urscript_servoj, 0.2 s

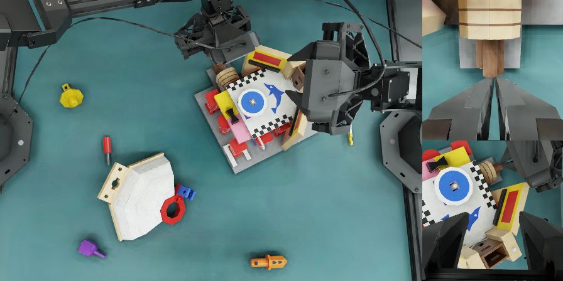R joints 3 -26 35 -32 47 9, 65 -130 238, 35 57 -74, 91 -1 42, 45. L joints 28 38 -20 -14 72 94, 188 -13 39, -23 -9 -97, -46 89 3, 0. Camera -158 14 784, 21 -3 -98, 0 -100 3
servoj([0.0563, -0.4551, 0.6029, -0.5573, 0.8271, 0.1602]) # right
rq_move(93) # right
servoj([0.4876, 0.6718, -0.3416, -0.2475, 1.2574, 1.6440]) # left
rq_move(255) # left

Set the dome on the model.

servoj([0.1850, -0.2736, 0.5261, -0.6653, 0.7998, 0.1302]) # right
rq_move(95) # right
servoj([0.5187, 0.5930, -0.3532, -0.2532, 1.3169, 1.6498]) # left
rq_move(148) # left
